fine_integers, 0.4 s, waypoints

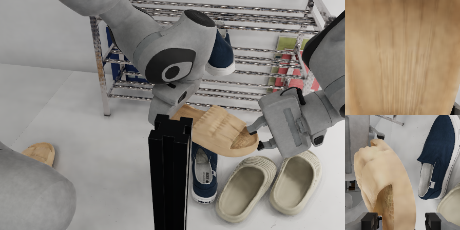R 319 -111 203, -25 85 -47, 16 -44 -88, 52. L 381 104 195, 7 22 -97, -93 36 1, 76. Camera -225 4 704, 76 12 -64, 16 -99 0
31869,-11088,20324,-20362,-3158,1573,5155,38062,10413,19522,-16679,24366,2089,7568

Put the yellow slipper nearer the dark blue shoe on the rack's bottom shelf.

31504,-10859,19669,-20366,-3029,1585,1174,38076,10385,19531,-16675,24368,2069,3454
